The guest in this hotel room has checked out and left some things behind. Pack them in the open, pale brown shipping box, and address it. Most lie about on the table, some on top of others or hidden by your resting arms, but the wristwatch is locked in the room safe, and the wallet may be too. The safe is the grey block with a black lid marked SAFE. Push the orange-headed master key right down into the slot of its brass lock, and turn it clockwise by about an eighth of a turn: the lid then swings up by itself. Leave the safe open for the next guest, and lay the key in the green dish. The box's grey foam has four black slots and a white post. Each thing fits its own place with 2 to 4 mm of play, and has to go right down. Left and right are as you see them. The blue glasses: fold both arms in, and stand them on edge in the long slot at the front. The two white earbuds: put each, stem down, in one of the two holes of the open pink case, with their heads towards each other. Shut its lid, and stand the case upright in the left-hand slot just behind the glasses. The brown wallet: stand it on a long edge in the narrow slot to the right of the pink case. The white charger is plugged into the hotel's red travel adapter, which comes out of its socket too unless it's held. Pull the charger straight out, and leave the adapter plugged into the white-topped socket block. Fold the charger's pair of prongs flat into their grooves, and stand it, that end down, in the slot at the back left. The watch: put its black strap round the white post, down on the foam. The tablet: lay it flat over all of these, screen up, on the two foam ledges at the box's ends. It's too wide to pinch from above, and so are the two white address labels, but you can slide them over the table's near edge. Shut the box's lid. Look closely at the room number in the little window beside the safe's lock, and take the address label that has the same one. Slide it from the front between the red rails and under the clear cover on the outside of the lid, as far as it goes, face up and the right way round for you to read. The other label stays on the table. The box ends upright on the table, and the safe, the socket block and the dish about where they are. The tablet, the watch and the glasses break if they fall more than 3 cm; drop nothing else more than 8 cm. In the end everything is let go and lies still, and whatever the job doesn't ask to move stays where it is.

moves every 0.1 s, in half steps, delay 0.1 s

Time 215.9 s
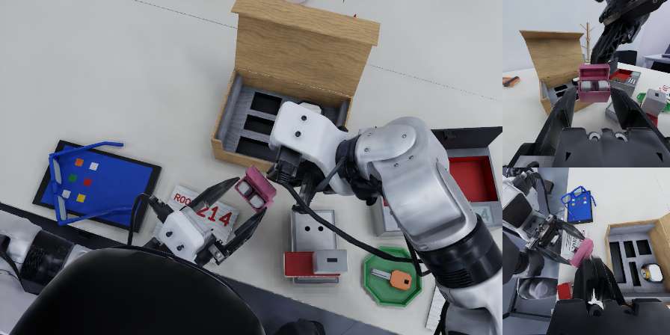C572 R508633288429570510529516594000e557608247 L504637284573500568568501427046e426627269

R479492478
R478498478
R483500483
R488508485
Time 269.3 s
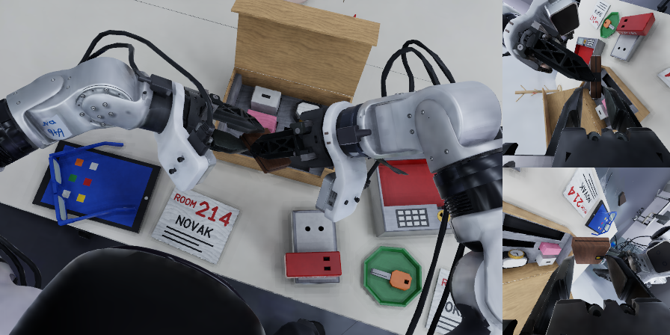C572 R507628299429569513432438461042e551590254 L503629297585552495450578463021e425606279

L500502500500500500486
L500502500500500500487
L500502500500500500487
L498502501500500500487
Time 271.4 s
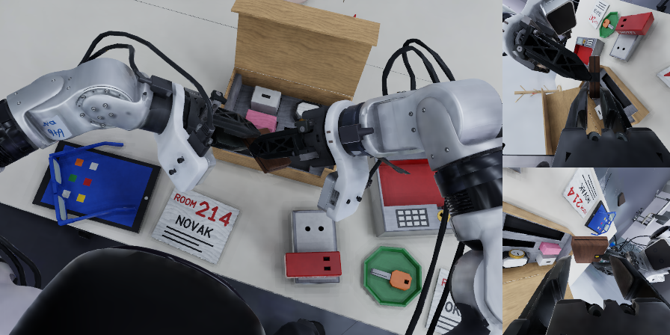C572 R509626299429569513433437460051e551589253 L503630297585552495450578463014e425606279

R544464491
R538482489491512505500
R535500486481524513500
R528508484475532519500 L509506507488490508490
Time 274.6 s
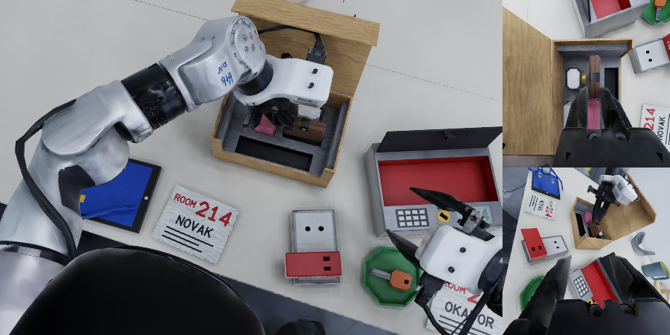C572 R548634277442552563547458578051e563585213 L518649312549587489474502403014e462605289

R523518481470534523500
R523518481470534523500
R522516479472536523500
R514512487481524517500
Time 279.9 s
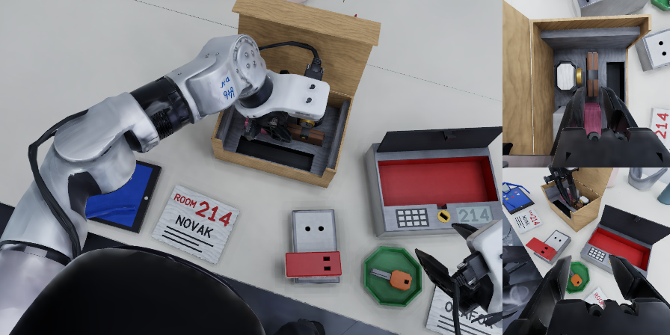C572 R558638270457561567584501554051e561586204 L518657311547587489474502404021e463609288

L503494501
L503494501
L504494501
L503496501
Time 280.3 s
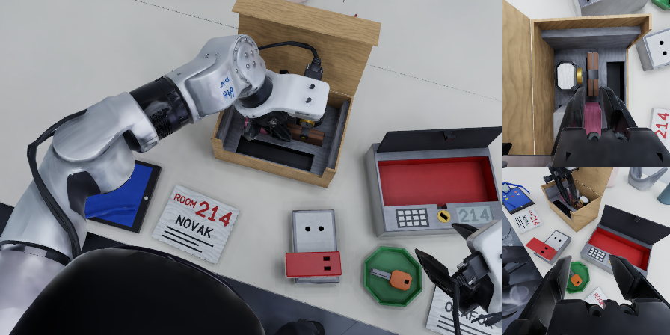C572 R558638270457561567584501554051e561586204 L518657311547587489474503404021e463609288

hold
L504498499
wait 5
L500472500
L498444501
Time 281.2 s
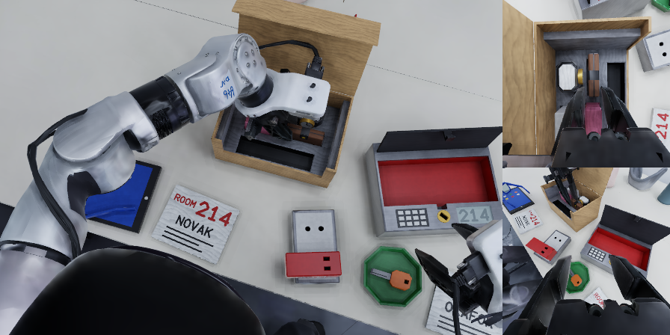C572 R558638270457561567584501554051e561586204 L518656312548587490474503404021e463608288

L480450492501506502500
L462472488499510504500
L442484480502520506500
L430486476502526506500
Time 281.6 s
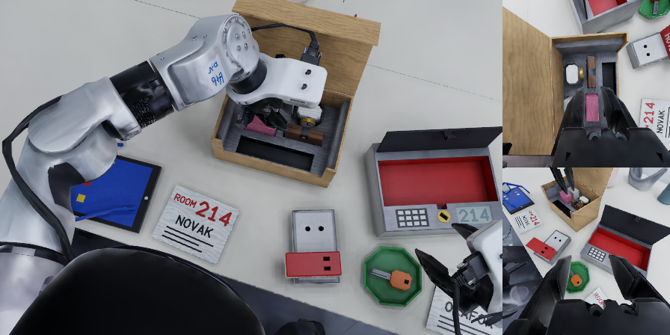C572 R558638270457561567584501554051e561586204 L514647312547588490470505405021e458604290

L441490476502522506500
L442492474500524506500
L433492472500526506500
L442494480501520504500
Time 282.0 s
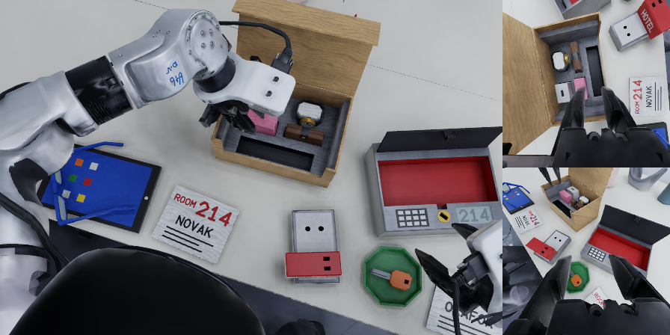C572 R558638270457561567584501554051e561586204 L503644309543589485458506410021e448602289

L442496478501522504500
L433496477502524506500
L431498479502524506500
L433502477505526507500
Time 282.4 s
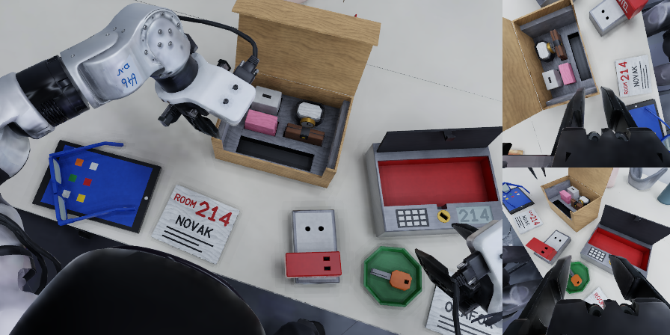C572 R558638270457561567584501554051e561586204 L492642306539590482446506416021e439599287

L426504477505528507500
L416502476505528507500
L417506476502530506500
L417508476504530505500
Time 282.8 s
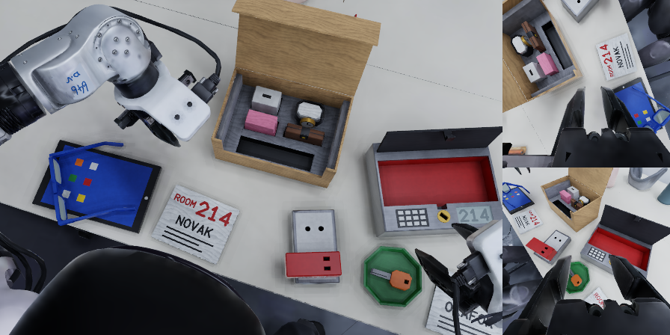C572 R558638270457561567584501554051e561586204 L478641302533592479433507426021e430598283

L418510478504530505500
L443508484504520505500
L446510485503520503500
L433516483504522505500
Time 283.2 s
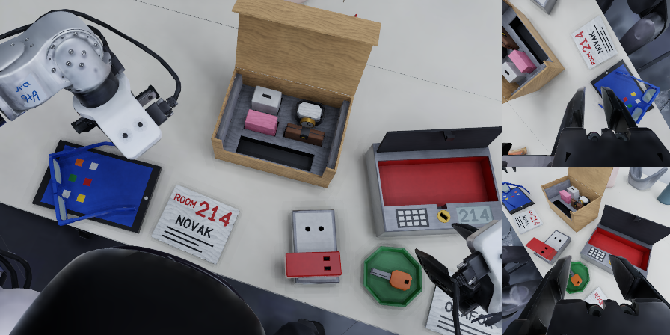C572 R558638270457561567584501554052e561586204 L466642299527593477422507438021e423596278

L416520478505526507500e473484471
L442514486502518506500e485484480
L441520482500518506500
L431528479500520506500
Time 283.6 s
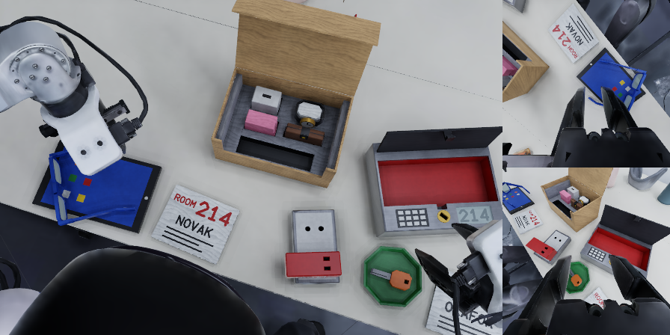C572 R558638270457561567584501554052e561586204 L455644296521595477413507450021e419594274

L414532477502524506500
L439522483500516506500
L442522484500516506500
L442524484500514506500
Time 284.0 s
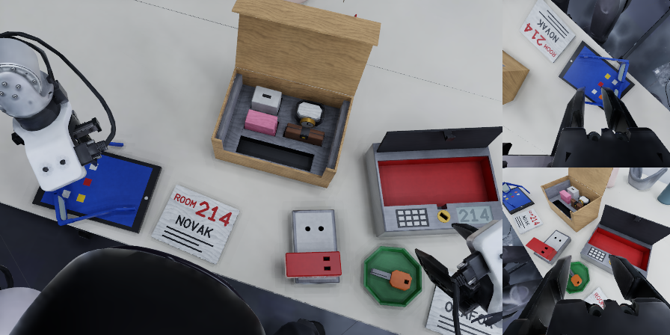C572 R558638270457561567584501554052e561586204 L445647294516596476408506461021e418594271

L435528483500514506500
L443524484500512506500
L454524484500508506500
L464524487498504505500
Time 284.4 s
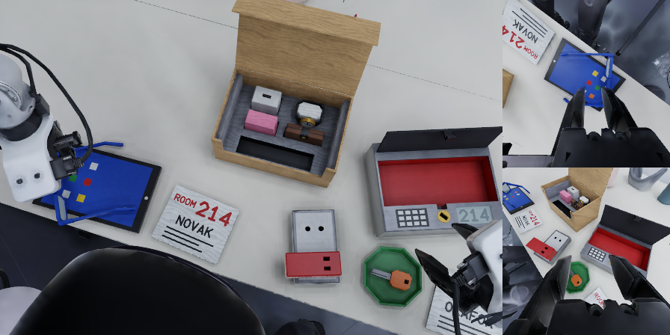C572 R558638270457561567584501554052e561586204 L437651293513597477405505470021e417594270

L468524488498502505500
L473522490
L475520490498502505500
L475520490
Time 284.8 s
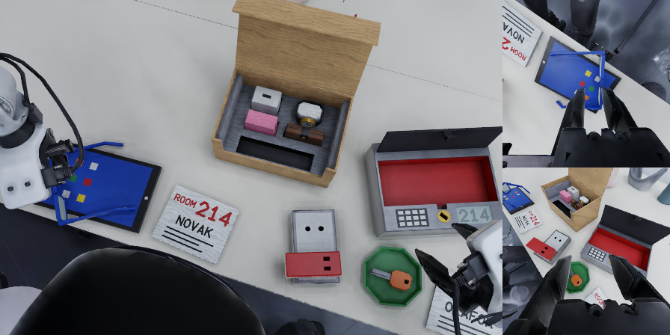C572 R558638270457561567584501554052e561586204 L434654292511597478404505473021e416594270

L477520489498502505500
L480518490
L484512491
L487508492
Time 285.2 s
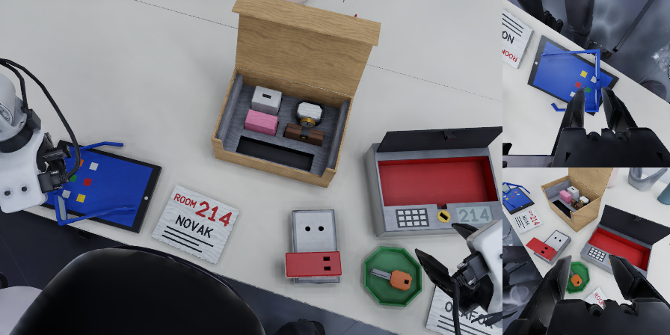C572 R558638270457561567584501554052e561586204 L432656292510597478403504476021e416595270

L488506491
L487506492
L487506492
L490504495
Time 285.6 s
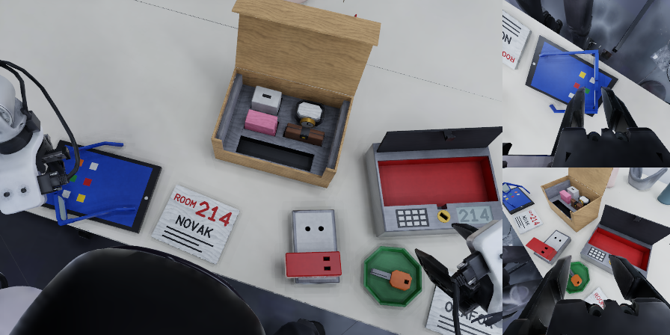C572 R558638270457561567584501554052e561586204 L431657291509597477403504476021e416595270

L494502496
L497500499
hold
hold
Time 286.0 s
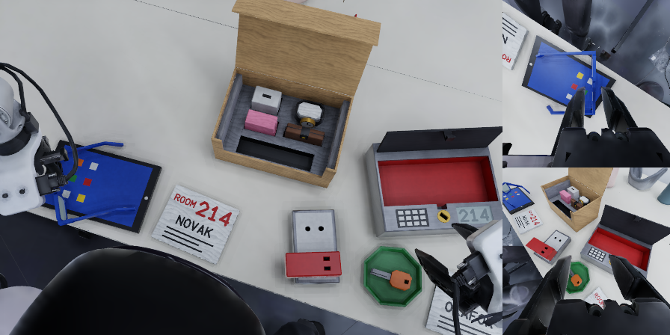C572 R558638270457561567584501554052e561586204 L431657291509597477403503475021e416595270

L498508501
L500514500
L497518499
L500518500499502498500
L501518502
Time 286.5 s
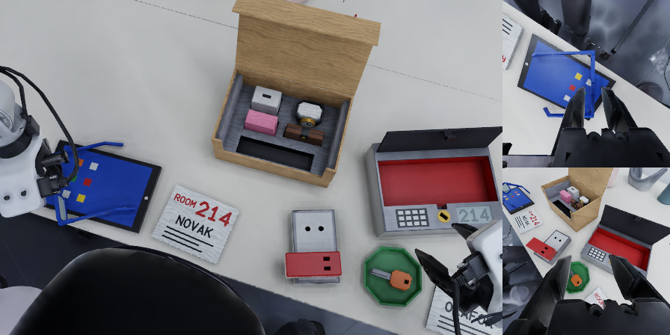C572 R558638270457561567584501554052e561586204 L430659290509597476403502474021e416596270

L501514502
L500510500
L502508499
L502504499
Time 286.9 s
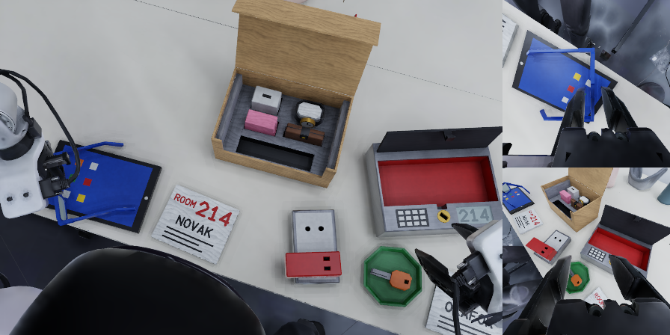C572 R558638270457561567584501554052e561586204 L430661291509597476403503474021e417597271

hold
L503502501498502501479
L503502501498502501479
L502500499500502500492
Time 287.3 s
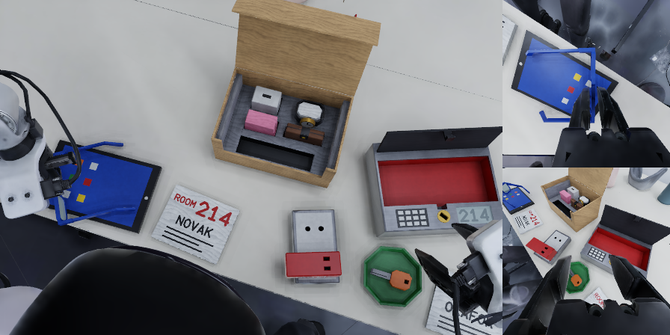C572 R558638270457561567584501554052e561586204 L430662291509597476403503475007e417598271

hold
hold
hold
hold
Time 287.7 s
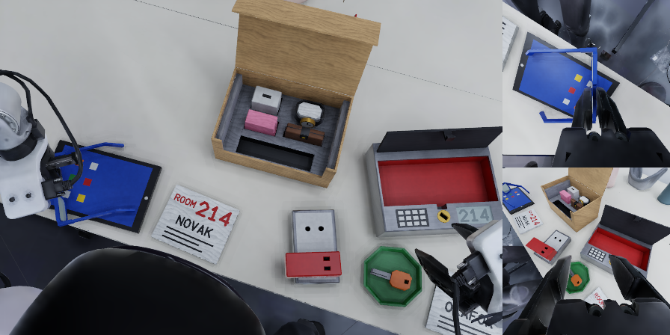C572 R558638270457561567584501554052e561586204 L431662290509597476403503476005e417598271

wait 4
L501476502
L499450503
L521450499501492496496
L540466493500488494496
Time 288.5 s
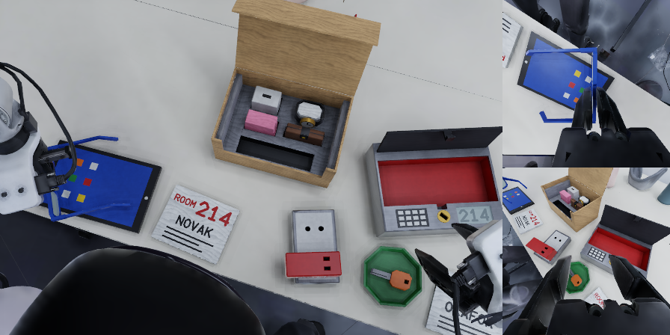C572 R558638270457561567584501554052e561586204 L430655292508597478404502474005e416595270

L562474491501478491496
L576470495503474490496
L570472495504474492496
L575472495506474492496
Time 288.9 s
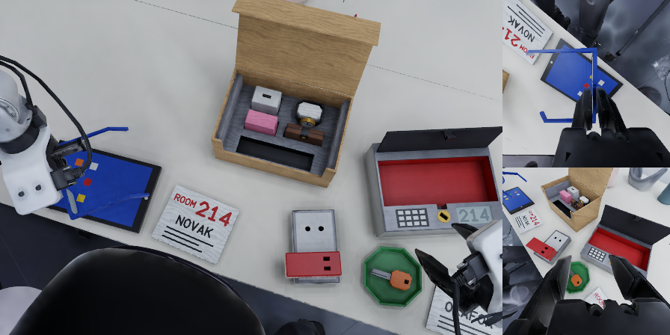C572 R558638270457561567584501554052e561586204 L439651290514597481407506463005e415592267

L579472496505472490496
L579474496505472490496
L582476497507470489496
L583478496507468491496
